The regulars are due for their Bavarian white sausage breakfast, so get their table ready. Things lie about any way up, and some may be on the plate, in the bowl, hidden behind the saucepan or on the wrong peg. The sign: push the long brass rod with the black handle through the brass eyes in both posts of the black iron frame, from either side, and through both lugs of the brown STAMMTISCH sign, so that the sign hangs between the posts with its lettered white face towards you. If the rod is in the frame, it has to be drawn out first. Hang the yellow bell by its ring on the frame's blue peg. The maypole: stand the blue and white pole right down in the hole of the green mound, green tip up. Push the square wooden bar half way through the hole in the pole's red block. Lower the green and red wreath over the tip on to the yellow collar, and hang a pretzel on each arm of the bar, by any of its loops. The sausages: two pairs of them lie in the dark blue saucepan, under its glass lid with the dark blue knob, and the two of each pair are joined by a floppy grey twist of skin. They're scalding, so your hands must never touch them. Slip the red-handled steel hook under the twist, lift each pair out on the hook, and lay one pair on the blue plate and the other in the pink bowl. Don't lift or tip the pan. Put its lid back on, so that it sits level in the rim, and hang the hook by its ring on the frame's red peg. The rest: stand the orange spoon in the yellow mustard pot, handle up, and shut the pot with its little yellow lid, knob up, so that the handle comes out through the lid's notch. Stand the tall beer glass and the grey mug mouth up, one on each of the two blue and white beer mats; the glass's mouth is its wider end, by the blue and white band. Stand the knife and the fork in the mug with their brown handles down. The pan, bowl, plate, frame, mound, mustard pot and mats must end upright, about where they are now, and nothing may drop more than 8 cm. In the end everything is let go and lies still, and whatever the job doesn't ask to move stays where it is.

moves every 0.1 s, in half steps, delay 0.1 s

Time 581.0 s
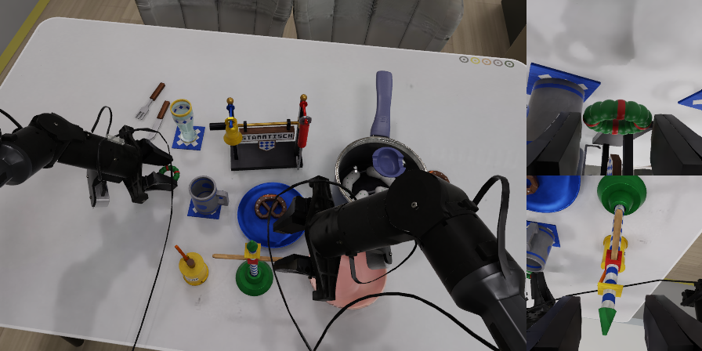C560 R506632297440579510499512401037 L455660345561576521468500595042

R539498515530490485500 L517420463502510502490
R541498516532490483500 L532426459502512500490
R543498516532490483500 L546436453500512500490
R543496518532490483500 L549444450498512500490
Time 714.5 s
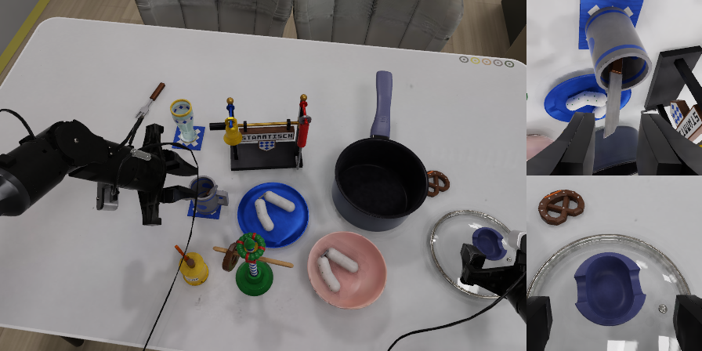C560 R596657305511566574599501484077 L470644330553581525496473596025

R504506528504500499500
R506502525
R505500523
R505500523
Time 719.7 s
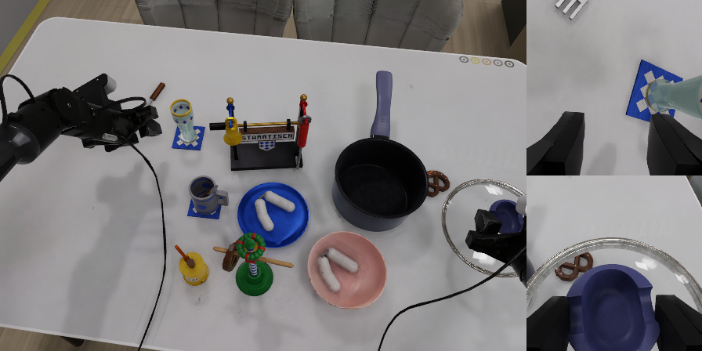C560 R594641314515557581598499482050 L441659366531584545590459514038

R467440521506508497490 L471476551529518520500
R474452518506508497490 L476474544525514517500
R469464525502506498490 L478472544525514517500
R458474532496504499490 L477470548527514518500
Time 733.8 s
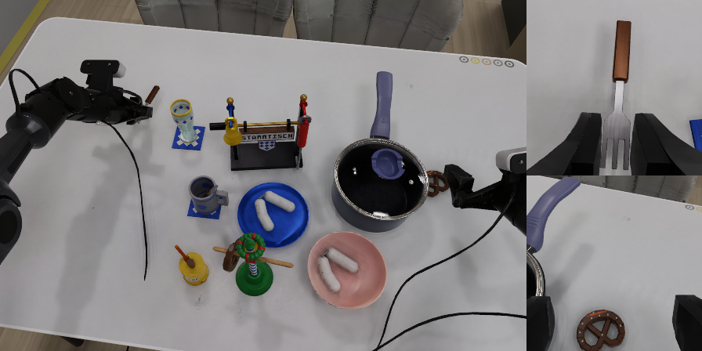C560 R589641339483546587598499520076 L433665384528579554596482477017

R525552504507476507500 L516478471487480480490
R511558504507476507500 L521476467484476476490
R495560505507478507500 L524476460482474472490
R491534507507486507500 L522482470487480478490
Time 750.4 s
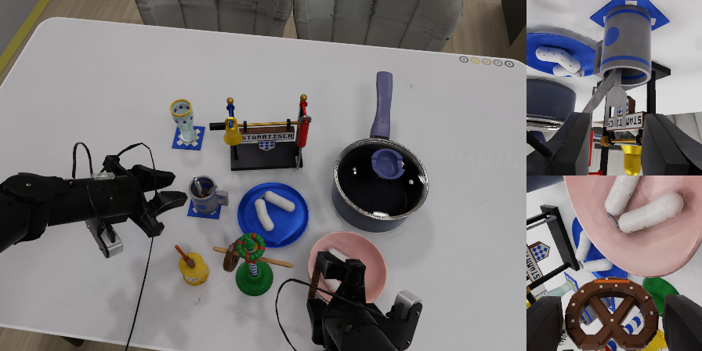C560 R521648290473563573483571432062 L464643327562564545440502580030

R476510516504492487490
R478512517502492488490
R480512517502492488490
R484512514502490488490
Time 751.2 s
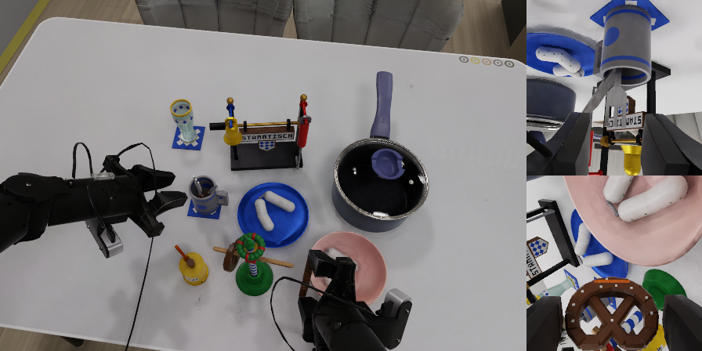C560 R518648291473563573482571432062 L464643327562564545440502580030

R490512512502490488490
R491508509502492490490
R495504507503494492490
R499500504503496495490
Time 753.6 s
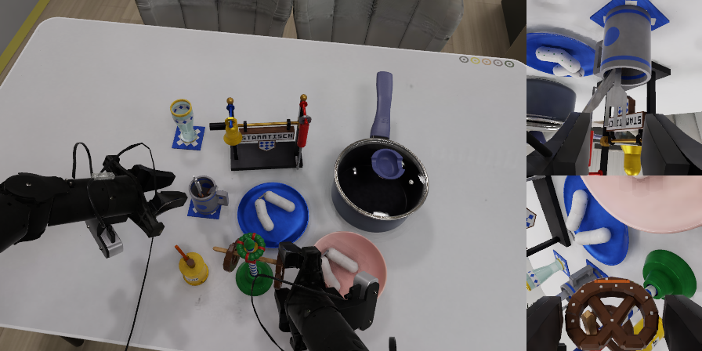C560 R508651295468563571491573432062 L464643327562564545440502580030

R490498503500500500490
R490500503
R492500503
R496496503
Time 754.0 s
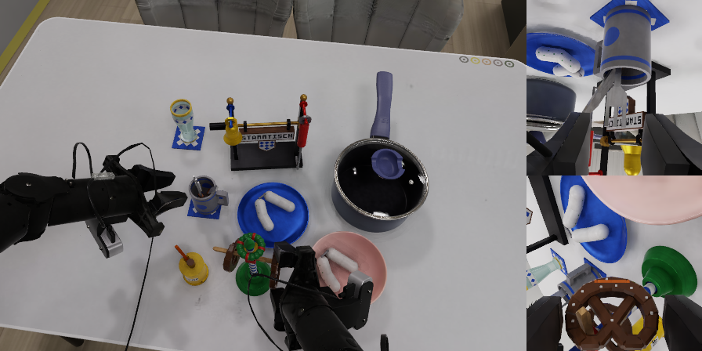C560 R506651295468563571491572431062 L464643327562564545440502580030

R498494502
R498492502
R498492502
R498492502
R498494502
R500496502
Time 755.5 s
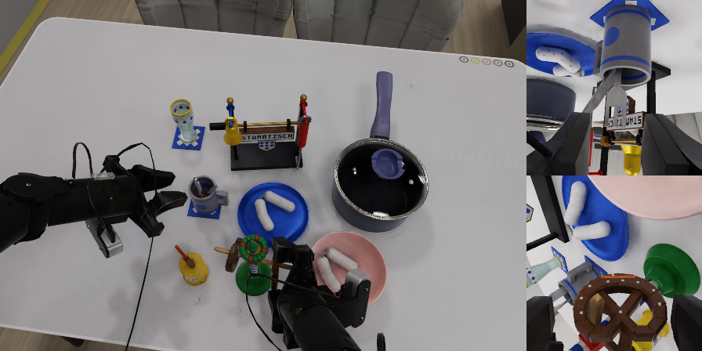C560 R506651296468563571492573432073 L464643327562564545440502580030

hold
R503496492
R506490487
R511486476
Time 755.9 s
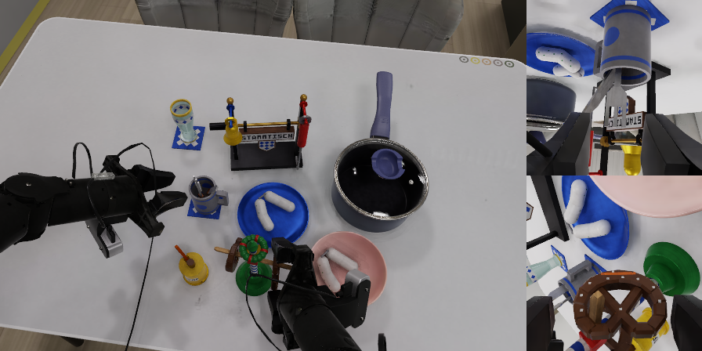C560 R505650295467562571492573432074 L464643327562564545440502580030

R513486466
R514486456496498499500
R511484450494496499500
R519476453498496502500
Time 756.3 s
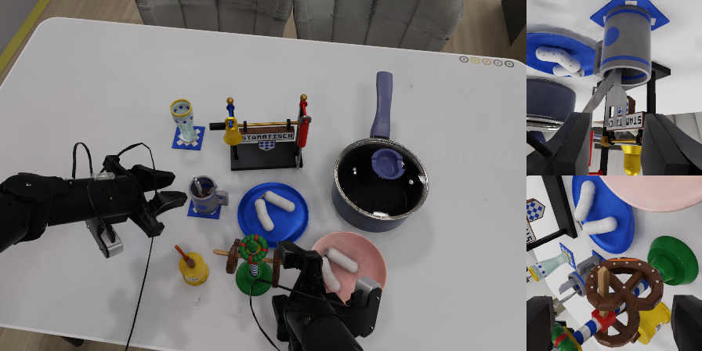C560 R508645291467561572490574433074 L464643327562564545440502580030

R526470456503496506500
R532466455509496509507
R536462454512498510507
R529472461509498509500
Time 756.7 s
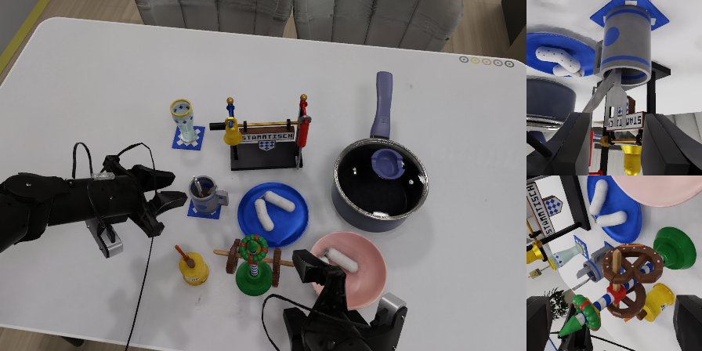C560 R512637285464555575486577437078 L464643327562564545440502580030

R520482473507498505500
R508500483
R500512488
R497520492495496497500
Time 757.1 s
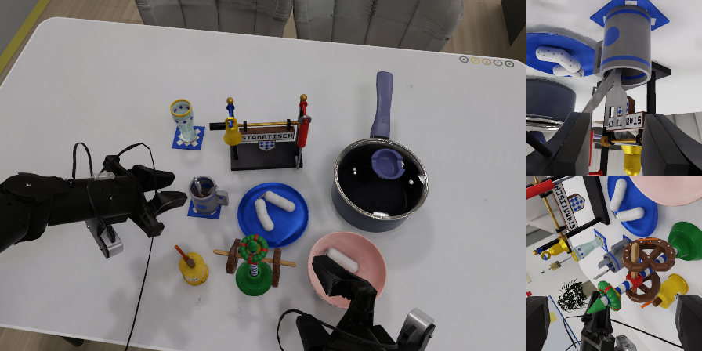C560 R516631282462548579481579442080 L464643327562564545440502580030

R495520493495496497500
R493520493495494497500
R493520493495494495500
R493518493495494497500
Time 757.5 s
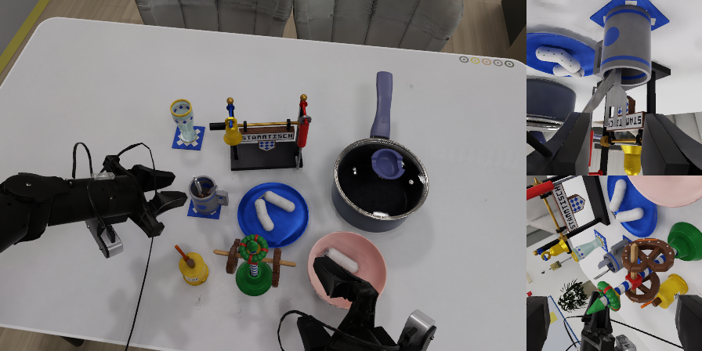C560 R517631282462548579481580442080 L464643327562564545440502580030

R491514493495496497500
R493512495
R496508499
R500504500
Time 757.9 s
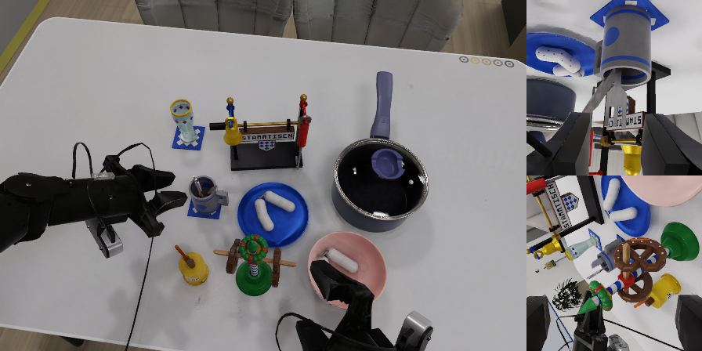C560 R516633281462550578483579441080 L464643327562564545440502580030

hold
hold
hold
hold
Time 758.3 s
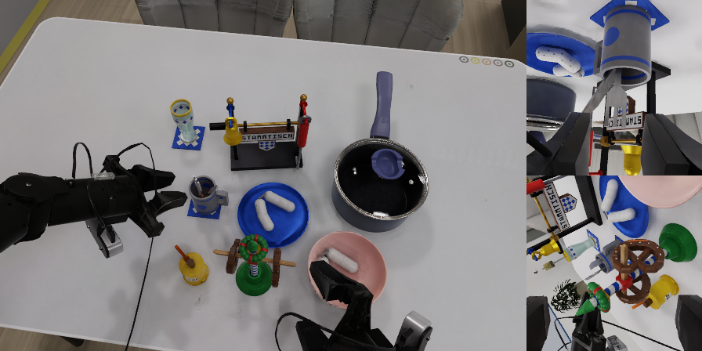C560 R516633281462550577483579441080 L464643327562564545440502580030

hold
hold
hold
hold
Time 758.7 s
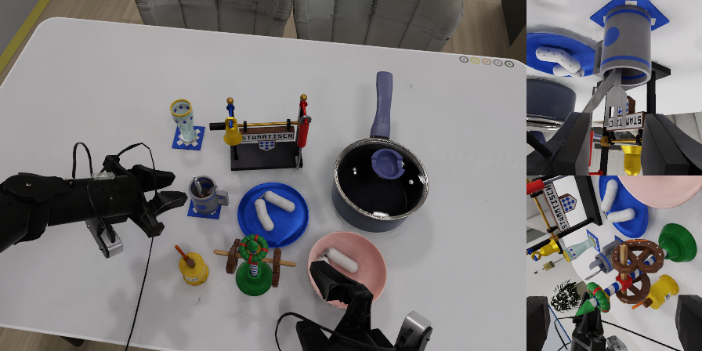C560 R516633281462550577483579441080 L464643327562564545440502580030

hold
hold
hold
hold
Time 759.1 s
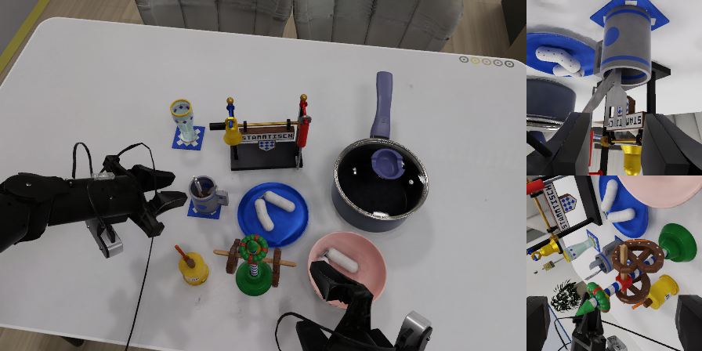C560 R516633281462550577483579441080 L464643327562564545440502580030

hold
hold
hold
hold
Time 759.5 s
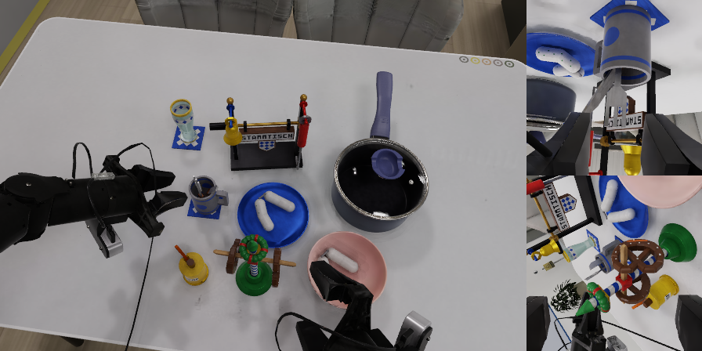C560 R516633281462550577483579441080 L464643327562564545440502580030

done
